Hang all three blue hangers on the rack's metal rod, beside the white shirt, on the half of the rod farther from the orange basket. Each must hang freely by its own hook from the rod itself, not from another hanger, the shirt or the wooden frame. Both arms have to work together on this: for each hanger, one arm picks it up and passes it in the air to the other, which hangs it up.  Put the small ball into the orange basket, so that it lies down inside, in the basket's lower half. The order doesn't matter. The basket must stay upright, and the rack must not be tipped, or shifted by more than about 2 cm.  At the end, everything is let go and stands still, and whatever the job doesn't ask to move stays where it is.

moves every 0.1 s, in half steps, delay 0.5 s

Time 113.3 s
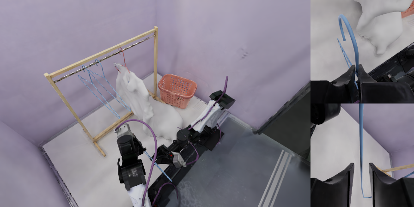C551 R496700311426515435451422538026 L482678332498556583587460529006

R535500530
R553506543
R560506551
R564510555503500494500 L486498503507498507495
R565514556504500493500 L473494507514494512495
R543524539506500492500 L450488515524490522495
R524534519507500490500 L435490521529486527495
R504540504507500487500 L424484528533486532495
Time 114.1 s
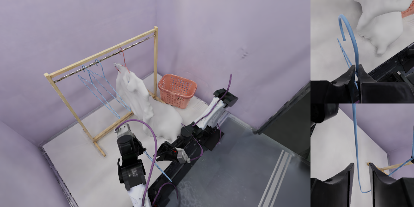C551 R502696316425512434453421540026 L481678332498556583587460528006

R500550500509500486500 L422474534536488537495
R499546499507500487500 L420462541536490540495
R499542499507500490500 L423456544536492543495
R499536499506500492500 L424444545536494546495
R500524500504500493500 L426438547536496546495
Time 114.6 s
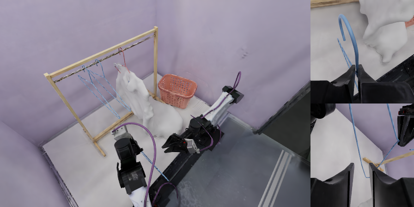C551 R511691324425508435455421542026 L475676332488547588589466530006

R500508500 L428434550534496547495
L428434552532496547495
R499494499 L448450541525498537495
R499494499 L450448540523498536495
R499494499 L448444539525496537495
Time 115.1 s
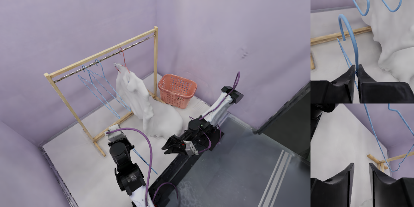C551 R511696324425514435451422539026 L461669338473524593593481532006

R499494499 L453454534521496533495
R499494499 L451448536523496536495
R499494499 L448444539523494539495
R499494499 L457446533522496534495
R499494499 L453442537523494536495
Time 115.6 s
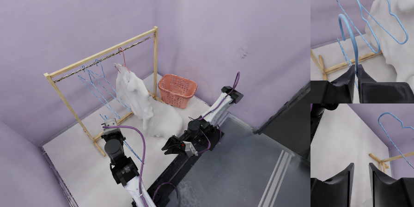C551 R511698324426515435451422538026 L449660347468504595595498532006

R499494499 L453428537526494539495
R499494499 L457426530526494536495
R499494499 L456416532529492539495
R500494500 L456410532533492543495
R500494500 L466416525530492537495
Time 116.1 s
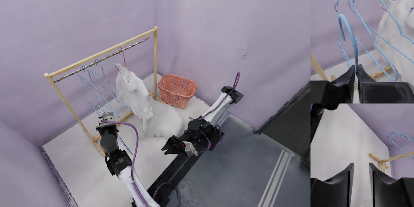C551 R511698324426515435451422538026 L440653355468489594593512534006

R500494500 L461418526532492539495
R499496499 L460416525535490542495
R500496500 L469422516530492535495
R500496500 L467426515532490536495
R500496500 L470426512533490537495
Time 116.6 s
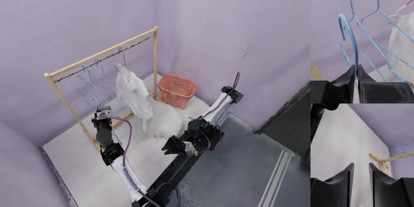C551 R511698324426515435450422538026 L431645364469472591589525538006

R500496500 L466412513540488542495
R499496499 L462418515542488543495
R500496500 L465426506543486542495
R500496500 L468426498544486543495
R500496500 L472426494543486542495
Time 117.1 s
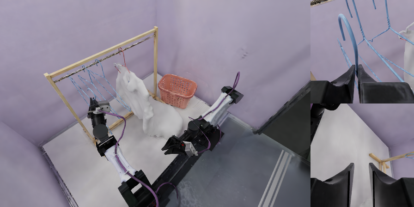C551 R511698324426515435450422538026 L424636371474454585582536544006

R500496500 L475432488542488538495
R500496500 L482448487533490529495
R500496500 L483462488524490522495
R500496500 L483472491518492516495
L482478495514494512495
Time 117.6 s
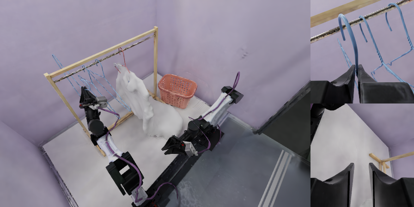C551 R511698324426515435450422538026 L417625377483434573571544556006

L477488500510494507495
L474496505507494504495
L472498508504496501495
L470498509504496501495
L472504508
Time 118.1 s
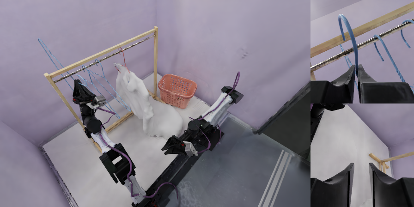C551 R511697324426515435451422538026 L413613377496417556557544569006

L474510508
L479514509497498494495
L480514508497498494495
L480512508497498494495
L484510507497498494495
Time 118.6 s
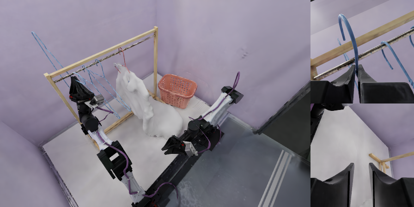C551 R511697324426515435451422538026 L412609377502413550552543573006

L489506503497498494495
L494502503
L496500501
L496500501
hold
